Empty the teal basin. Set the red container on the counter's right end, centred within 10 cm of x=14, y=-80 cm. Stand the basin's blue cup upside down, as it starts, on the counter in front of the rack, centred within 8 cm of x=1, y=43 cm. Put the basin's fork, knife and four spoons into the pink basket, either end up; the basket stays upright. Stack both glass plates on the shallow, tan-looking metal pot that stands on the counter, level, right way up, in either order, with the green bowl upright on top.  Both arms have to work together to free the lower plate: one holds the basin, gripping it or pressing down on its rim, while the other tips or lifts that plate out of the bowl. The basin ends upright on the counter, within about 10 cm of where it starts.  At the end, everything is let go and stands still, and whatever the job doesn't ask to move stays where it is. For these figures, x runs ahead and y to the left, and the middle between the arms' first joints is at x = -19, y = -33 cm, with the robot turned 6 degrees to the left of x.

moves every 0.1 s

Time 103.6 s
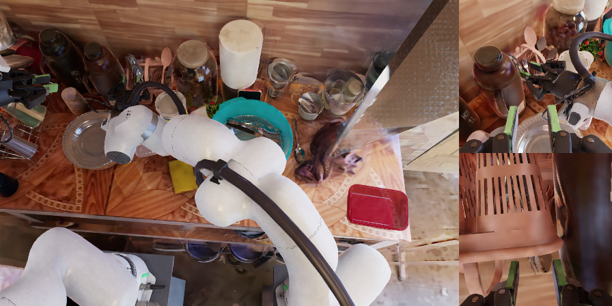C568 R417751421493530595400495494040e508672305 L382697381561556557568500427035e385630237

R505478464
R511469461499504501490
R517462460497506503490
R526450459493511507493
R533441457490515511500
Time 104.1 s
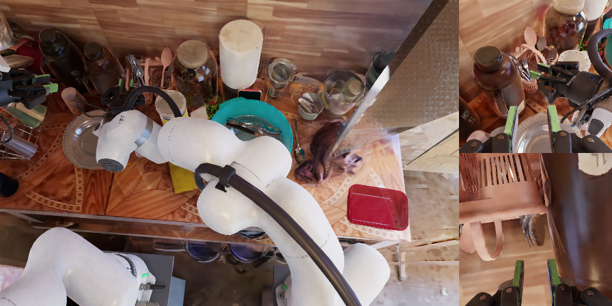C568 R417740411494532595401489498029e510660300 L382697381561556557568500427035e385630237

R547440456488517513500
R559444456487518514500
R553464465490514509500
R556480470491512507500
R557494473492511507500
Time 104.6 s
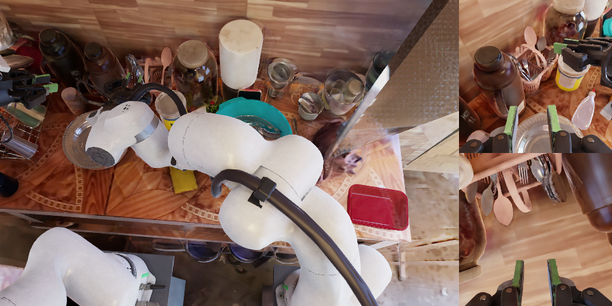C568 R430722403504543590405474516029e521642292 L382697381561556557568500427035e385630237

R559501474491511507500
R548501477492508506500
R547498477492507506500
R549497476492508507500
R553497475491509508500
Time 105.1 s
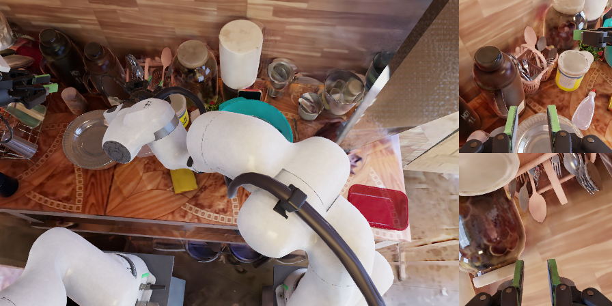C568 R446723400509550586410467529029e528635288 L382697381561556557568500427035e385630237

R545497477493507506500
R546496477493507507500
R548497476492508507500
R553497475492509508500
R545497478493507506500
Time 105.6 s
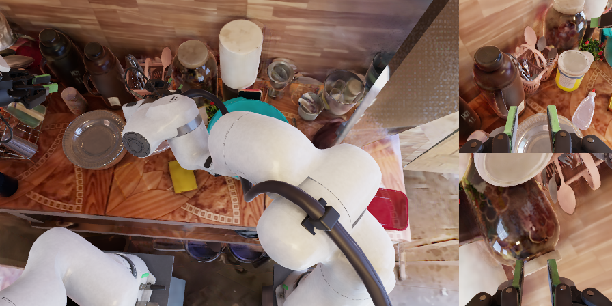C568 R462722397512558581417462540029e536629282 L382697381561556557568500427035e385630237

R546496478493507507500
R548497477493508508500
R552497476492509508500
R544497478493507506500
R544496477493507507500
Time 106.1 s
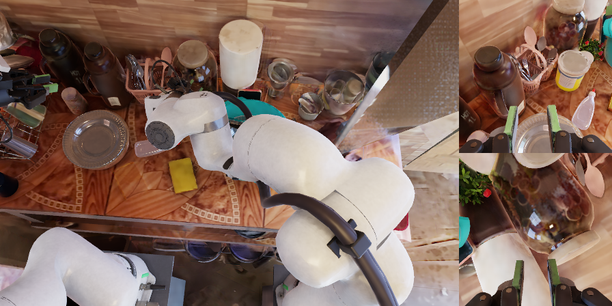C568 R477721394513565575425457550029e544624275 L382697381561556557568500427035e385630237

R546497477493507507500
R551498476492508508500
R543498479493506505500
R544499478492506506500
R544501477491508508500
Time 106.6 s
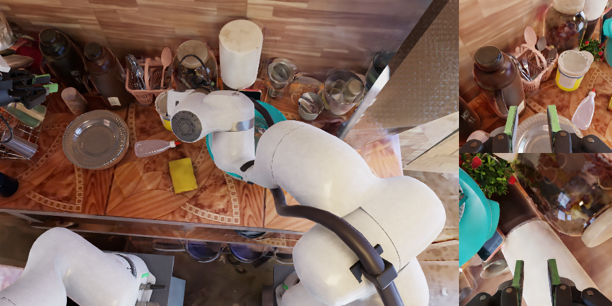C568 R492721391513572569436453561029e550621268 L382697381561556557568500427035e385630237

R546502477490508509500
R549505477489510511500
R550508477488512513500
R536507479491509509500
R530510480491509510500
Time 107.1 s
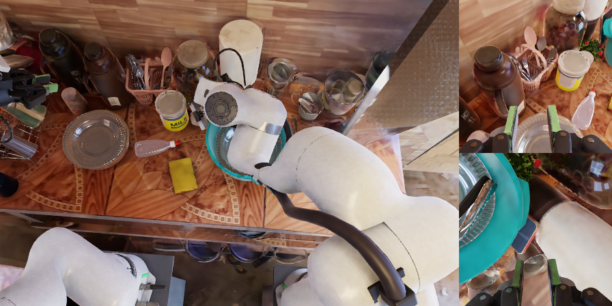C568 R508722388512581558454453576029e555619263 L382697381561556557568500427035e385630237

R525514480489510512500
R524519482487512515500
R524521484487513516500
R521522485487514516500
R518524485487514517500
